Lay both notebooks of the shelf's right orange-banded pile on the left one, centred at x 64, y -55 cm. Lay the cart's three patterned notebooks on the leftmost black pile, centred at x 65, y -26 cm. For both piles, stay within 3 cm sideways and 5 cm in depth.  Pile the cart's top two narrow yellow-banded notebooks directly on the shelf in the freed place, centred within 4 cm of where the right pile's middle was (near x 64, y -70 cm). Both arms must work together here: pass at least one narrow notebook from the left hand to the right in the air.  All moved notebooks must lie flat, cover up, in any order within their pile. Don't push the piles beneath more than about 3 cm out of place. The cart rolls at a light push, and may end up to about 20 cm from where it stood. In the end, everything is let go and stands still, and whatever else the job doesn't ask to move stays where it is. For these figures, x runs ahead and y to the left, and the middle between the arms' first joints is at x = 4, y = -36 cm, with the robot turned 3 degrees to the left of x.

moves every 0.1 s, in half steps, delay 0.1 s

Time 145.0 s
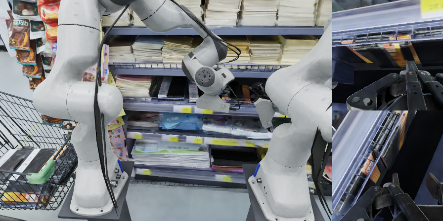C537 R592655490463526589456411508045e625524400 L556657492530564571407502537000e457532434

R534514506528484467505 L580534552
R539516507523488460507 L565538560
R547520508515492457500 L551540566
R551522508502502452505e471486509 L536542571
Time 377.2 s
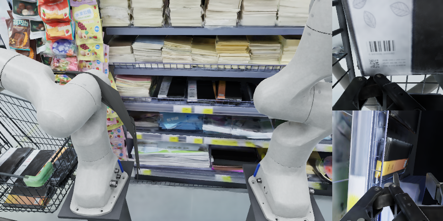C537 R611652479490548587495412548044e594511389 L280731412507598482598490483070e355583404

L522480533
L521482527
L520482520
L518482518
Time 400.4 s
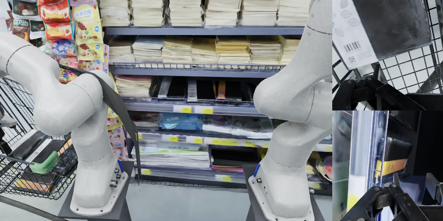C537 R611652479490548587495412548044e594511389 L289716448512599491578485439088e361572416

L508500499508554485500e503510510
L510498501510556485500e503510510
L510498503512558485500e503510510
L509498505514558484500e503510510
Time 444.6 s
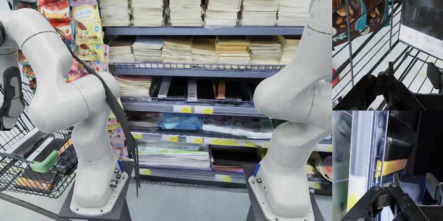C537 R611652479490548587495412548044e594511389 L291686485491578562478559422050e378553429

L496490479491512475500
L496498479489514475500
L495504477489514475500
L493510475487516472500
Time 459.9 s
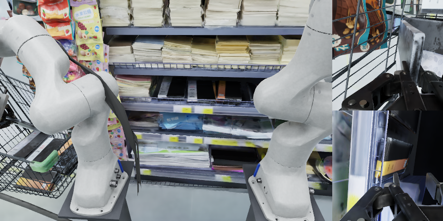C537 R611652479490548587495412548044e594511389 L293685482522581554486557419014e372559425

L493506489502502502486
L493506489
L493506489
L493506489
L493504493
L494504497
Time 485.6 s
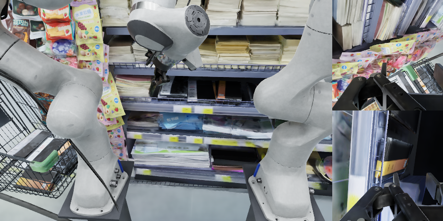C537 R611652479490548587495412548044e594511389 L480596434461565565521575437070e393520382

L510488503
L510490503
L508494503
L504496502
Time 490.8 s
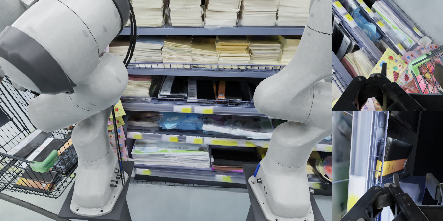C537 R611652479490548587495412548044e594511389 L401614434545583534429556457070e462529338

L452538512496498504518
L434556516494496501515
L444552512494500499506
L440556513492502497500
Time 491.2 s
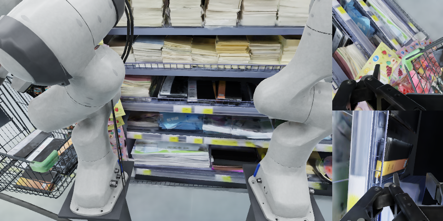C537 R611652479490548587495412548044e594511389 L396618436540584535430553453088e459526341

L432556516494504499500
L419558521494504499500
L431546518496504500500
L427550518494504499500
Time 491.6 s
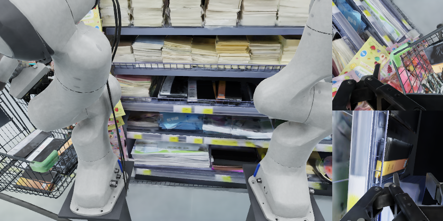C537 R611652479490548587495412548044e594511389 L388625438538586535431552450088e450519348

L423554519494504499500
L415562520494502499500
L428552516494504499500
L424558515492504501500
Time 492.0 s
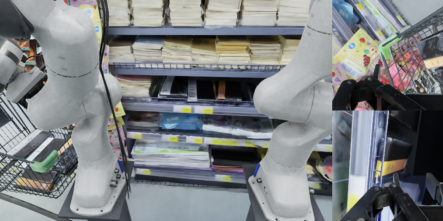C537 R611652479490548587495412548044e594511389 L379632441537586534432550447088e439514358

L419560517494504501500
L413566520494504501500
L426556513494504501500
L422560513492504503500
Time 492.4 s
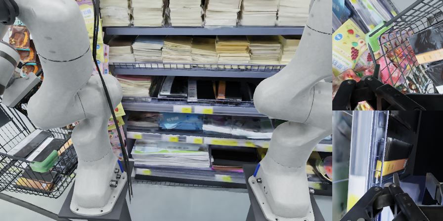C537 R611652479490548587495412548044e594511389 L371639443536587534433549444088e429511370

L418562514492504503500
L409568517493502505500
L424558513494504503500
L422562511492504503500
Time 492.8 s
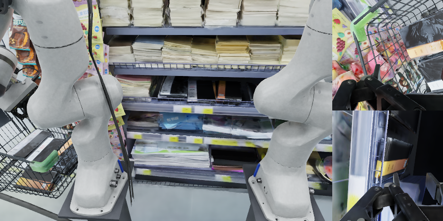C537 R611652479490548587495412548044e594511389 L362646445534588533434547441088e421511383

L418564514491504505500
L408568515493504505500
L422558513493504505500
L420562513493504505500
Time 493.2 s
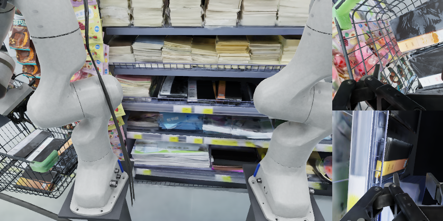C537 R611652479490548587495412548044e594511389 L353654448532589531435545438088e413513396

L418564514493504505500
L409568517493504505500
L424558513493506505500
L422562513493504505500
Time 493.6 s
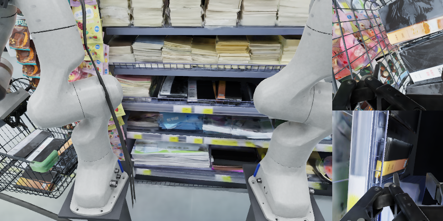C537 R611652479490548587495412548044e594511389 L344661450530591530436542435088e407518407

L418564514494504503500
L409568517495502505500
L422558513496504504500
L420560513496504504500
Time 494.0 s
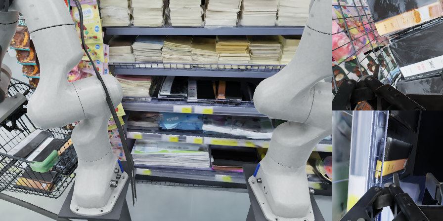C537 R611652479490548587495412548044e594511389 L335668452528592528437539432088e400525416

L418562514496504504500
L409566517496502504500
L426556515498504504500
L424560515496504504500
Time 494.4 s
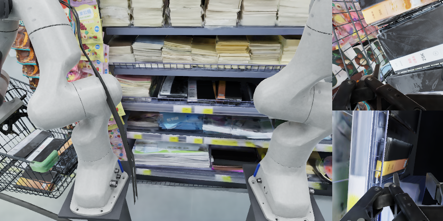C537 R611652479490548587495412548044e594511389 L326676454525593526438536430088e394532423

L419562517496502504500
L411564520
L423554517496502504500
L423560517496500502500
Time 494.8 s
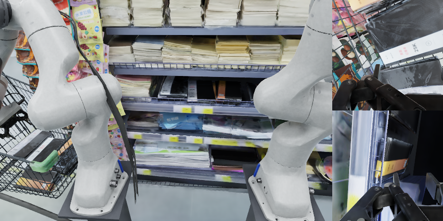C537 R611652479490548587495412548044e594511389 L317684456523594524438534429088e388540428

L421562519496498502500
L415568522496498502500
L430556516
L434564516496500502500
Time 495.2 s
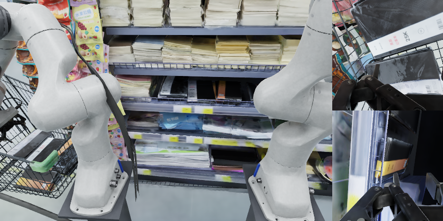C537 R611652479490548587495412548044e594511389 L308691459521595523439531427088e382550431

L435572519
L435576522498500500500
L444564517
L450562514
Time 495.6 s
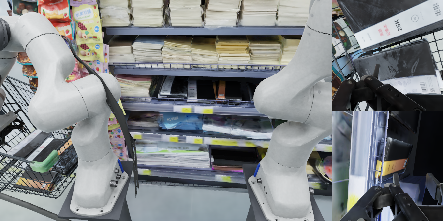C537 R611652479490548587495412548044e594511389 L301700461520595522440530425088e377559432

L458556513
L462550514
L466544512
L471536511
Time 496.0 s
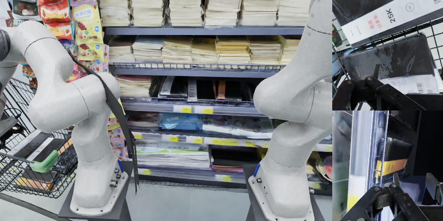C537 R611652479490548587495412548044e594511389 L297708462520596522441530425088e373568433

L475530509
L477524507
L479522508
L479522508
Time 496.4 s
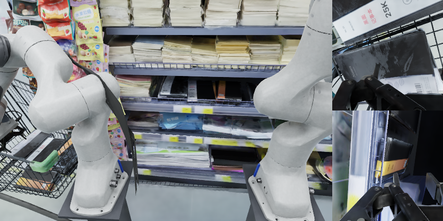C537 R611652479490548587495412548044e594511389 L295712463520596522441529425088e372572433

L479522506
L483516504
L485512504
L488506503
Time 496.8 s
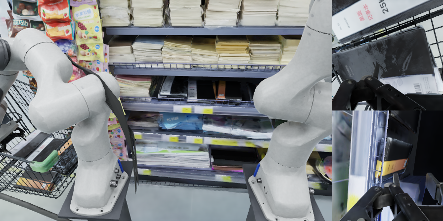C537 R611652479490548587495412548044e594511389 L294715464519596522441529425088e371575433

L488502503
L490502503
L490500501
L492502499
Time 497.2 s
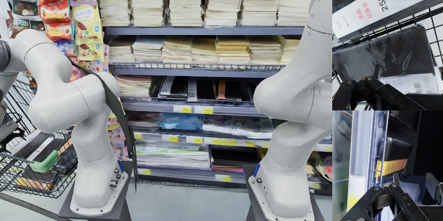C537 R611652479490548587495412548044e594511389 L294715464520595522441530425088e370576433

L494502497
L496502496
L498502496
L501500494
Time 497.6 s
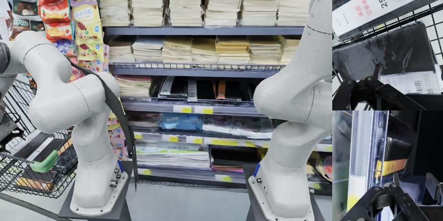C537 R611652479490548587495412548044e594511389 L293715465521595523441531426088e370577432

L501498494
L500498496
hold
hold
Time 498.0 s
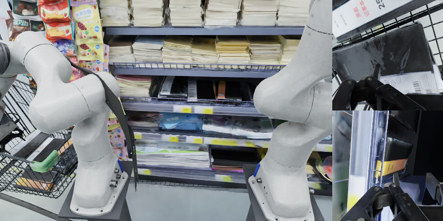C537 R611652479490548587495412548044e594511389 L292716464521595522440530426088e370578432

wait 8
L504516498
L504528496
L504538496
L502540500
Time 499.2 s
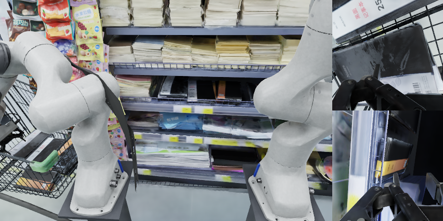C537 R611652479490548587495412548044e594511389 L293717463521595521440530426088e370579432

L498538504
L493534509
L491530511
L490528513504498504500
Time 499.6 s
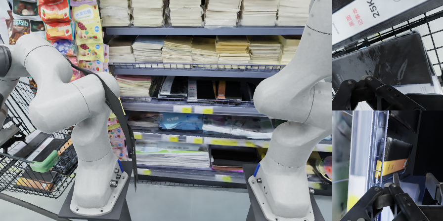C537 R611652479490548587495412548044e594511389 L295721462523595520440530426088e369581433

L488524513504498504500
L488524513504496504500
L486524514504496504500
L486522512503496506500
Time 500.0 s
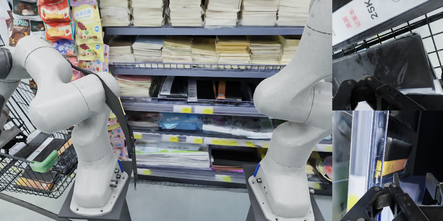C537 R611652479490548587495412548044e594511389 L295723462523595519439529426088e369583433

L486518512505496507500
L486514512505496505500
L486510512505496505500
L486510512505496505500
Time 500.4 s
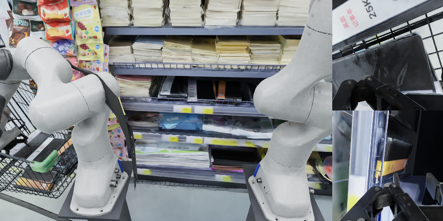C537 R611652479490548587495412548044e594511389 L295725462523596519439529426088e369584433

L486508512505496505500
L489508511506496503500
L491506507
L494504503
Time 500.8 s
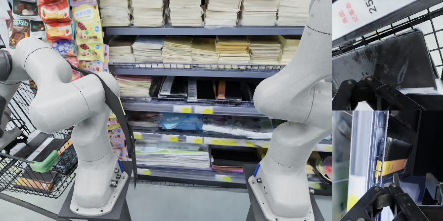C537 R611652479490548587495412548044e594511389 L294725464521596521440529426088e369585432

L496502502
hold
hold
hold
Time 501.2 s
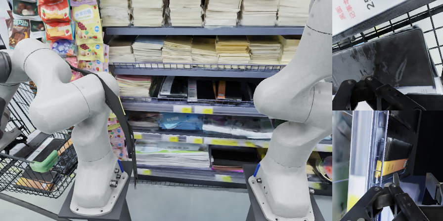C537 R611652479490548587495412548044e594511389 L293726464521595522441530425088e368585432

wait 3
L505500505
L507500511
L508498517
L508498519
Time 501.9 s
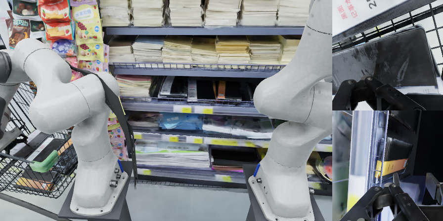C537 R611652479490548587495412548044e594511389 L294726465521595522440530426088e368586432

L508496519498502502494
L506496517498500502494
L505496513498500502493
L508496515
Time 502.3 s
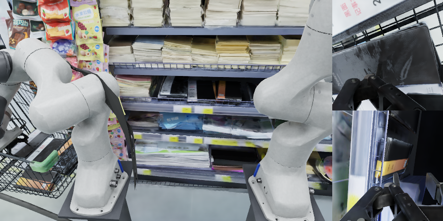C537 R611652479490548587495412548044e594511389 L294726466520595522439530426081e369585432

L506492515500498502500
L506486515504498504500
L506482517512492516500
L506476517519490524500
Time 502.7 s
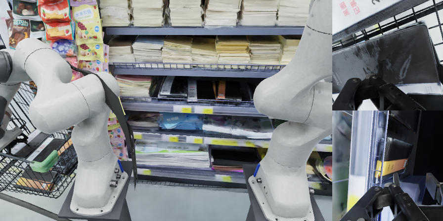C537 R611652479490548587495412548044e594511389 L293726466518596523440529426079e369585432

L512470514529488530500
L519466510534488532500
L521464509536488533495
L523462509538488533495
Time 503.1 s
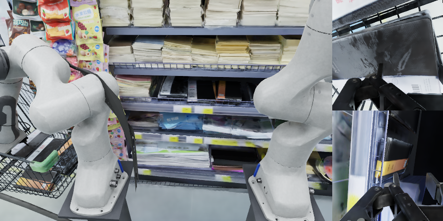C537 R611652479490548587495412548044e594511389 L290725468500593536441529424079e368580430

L523464509535484530495
L524464515533478530500
L522464515526470519500
L520466515519464508500
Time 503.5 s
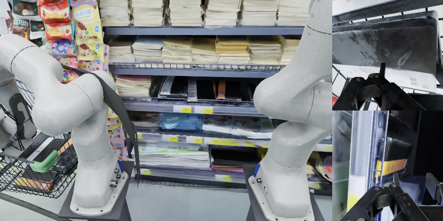C537 R611652479490548587495412548044e594511389 L289724467481585549445532423074e364577422

L521466511514462498500
L521466509511462491500
L522466505509462489500
L522468505508462487500
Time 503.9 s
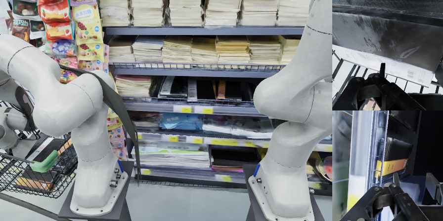C537 R611652479490548587495412548044e594511389 L289722467466579550465539415074e362575419

L522470505505470489500
L522474505501478488500
L521478509501488492500
L521480511501494494500
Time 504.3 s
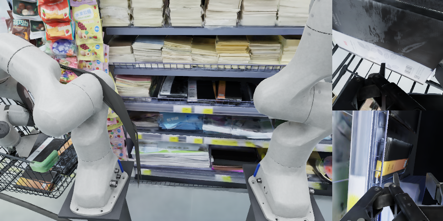C537 R611652479490548587495412548044e594511389 L288720466462580547480542412074e362574419

L519482510
L519482512
L519482512
L519482512
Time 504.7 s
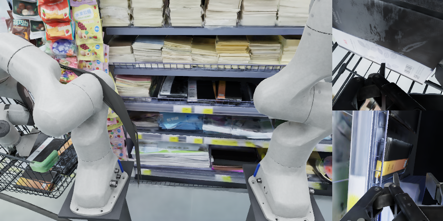C537 R611652479490548587495412548044e594511389 L289720466462580546482542411074e363573419

L519484512
L516490514
L514496514
L510500515
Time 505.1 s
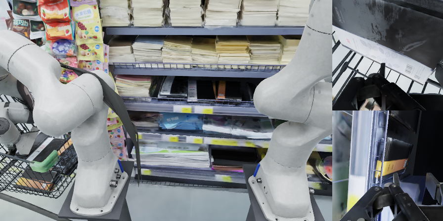C537 R611652479490548587495412548044e594511389 L290717466462581545483542411074e363571420

L508504517
L506506517
L506506517
L506506517
L506506517
L506506517
L506506517
L506506517
L506512515
L507518513
L505520509502502498500
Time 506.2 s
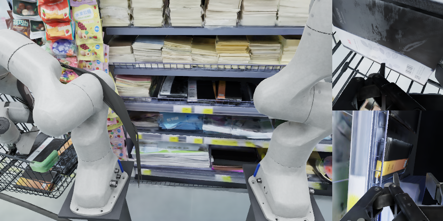C537 R611652479490548587495412548044e594511389 L291717465463581545483541411074e364570420

L501520506500500496500
L502522500499500494507
L504526496497502492507
L509528495495502489511
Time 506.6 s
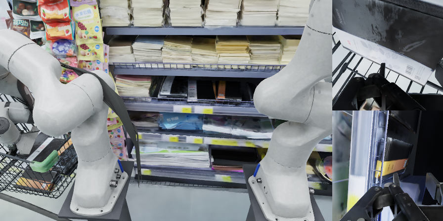C537 R611652479490548587495412548044e594511389 L291718465464582544485542410076e364570420

L510530487495500489506
L501530474493500493500
L496530465493498493500
L494530465495498493500
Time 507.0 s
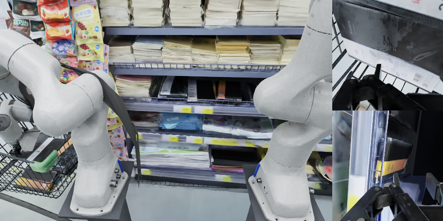C537 R611652479490548587495412548044e594511389 L296718468469584544486542410085e364570420

L492528467495498493500
L488528468
L484526468
L481526470
